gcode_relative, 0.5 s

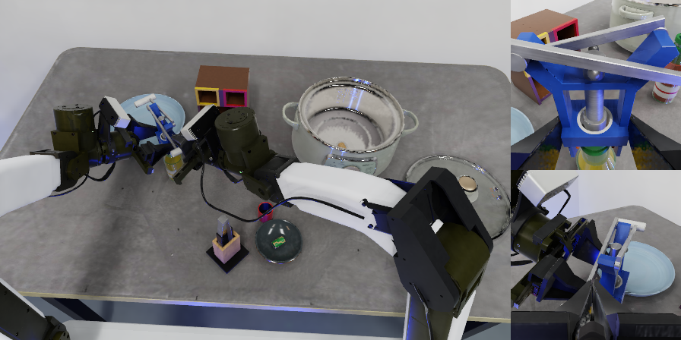R 366 133 196, 48 82 -32, 86 -50 0, 0. L 416 175 138, 58 -71 -40, -78 -63 -2, 46. Camera -78 -30 726, 58 2 -81, 5 -100 1

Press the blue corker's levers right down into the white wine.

T1 G91 G1 X3.2 Y2.2 Z-12.7
T2 G91 G1 X0.0 Y0.0 Z0.0 A0.0 B0.2 C0.0 S0.0
